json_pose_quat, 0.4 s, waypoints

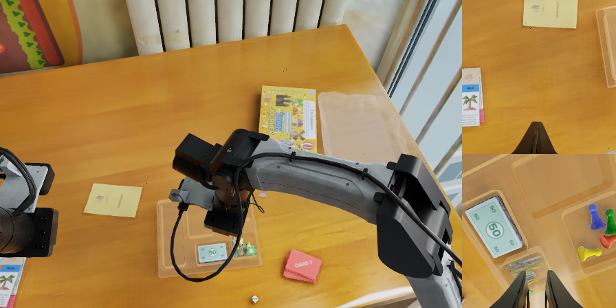R 304 8 86, 6 7 -100, 86 -50 1, 15. L 295 304 223, 35 -9 -93, -28 -96 -1, 0. Camera -34 85 835, 54 -14 -83, -25 -97 0
{"right": {"position": [0.304, 0.008, 0.086], "rotation": [0.016, -0.866, -0.497, -0.043], "gripper": 0.015}, "left": {"position": [0.295, 0.304, 0.223], "rotation": [0.022, 0.973, -0.138, 0.185], "gripper": 0.000}}

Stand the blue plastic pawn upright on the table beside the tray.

{"right": {"position": [0.362, 0.010, 0.054], "rotation": [-0.042, -0.771, -0.634, -0.031], "gripper": 0.014}}
